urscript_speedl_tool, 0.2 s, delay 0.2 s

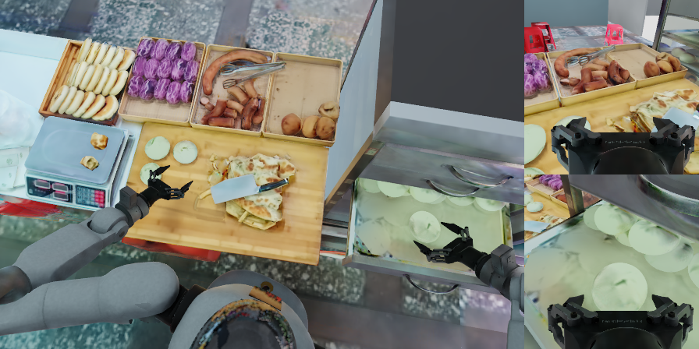R 482 964 168, -37 71 60, 85 1 52, 102. L -276 1061 385, 52 47 71, 82 -6 -56, 101. Camera 1254, 0 94 34, 100 0 0

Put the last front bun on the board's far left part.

speedl(in_tool([0.125, 0.005, -0.189, -0.16, 0.18, 0.08]), a=5) # right
rq_move(0) # right
speedl(in_tool([0.164, 0.186, 0.039, -0.66, 0.15, 0.30]), a=5) # left
rq_move(0) # left
